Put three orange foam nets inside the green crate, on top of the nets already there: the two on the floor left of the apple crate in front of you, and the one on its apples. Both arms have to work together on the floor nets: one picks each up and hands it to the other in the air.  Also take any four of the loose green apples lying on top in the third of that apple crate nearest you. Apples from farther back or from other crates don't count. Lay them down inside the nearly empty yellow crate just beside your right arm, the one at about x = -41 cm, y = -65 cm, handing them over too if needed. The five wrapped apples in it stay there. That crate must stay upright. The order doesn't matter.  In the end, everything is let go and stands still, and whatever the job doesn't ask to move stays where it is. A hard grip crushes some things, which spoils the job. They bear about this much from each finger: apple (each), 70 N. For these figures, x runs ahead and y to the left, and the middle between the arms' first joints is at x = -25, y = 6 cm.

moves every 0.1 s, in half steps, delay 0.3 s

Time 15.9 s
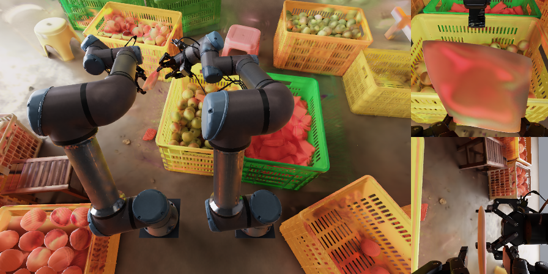C560 R456693448422561508439421506049 L437716446561579494490500400078

R437550510
R392586514
R380596512
R403578509
R435554504
R464530502
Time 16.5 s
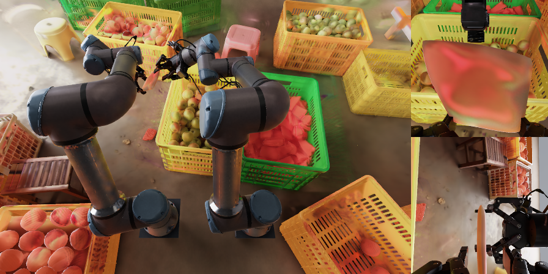C560 R448699449422561508439421506048 L437716446561579494490500400078

R482516500
R492508501
R496506500
R500504500
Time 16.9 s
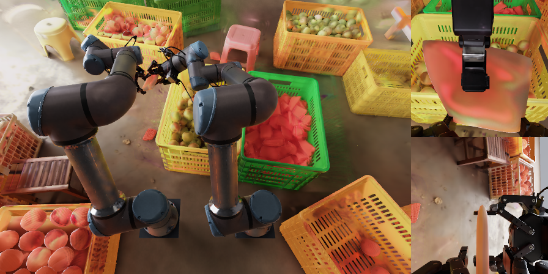C560 R440705449421561508439421506048 L437716446561579494490500400078

hold
hold
R502500500500500500460
R502500500500500500460
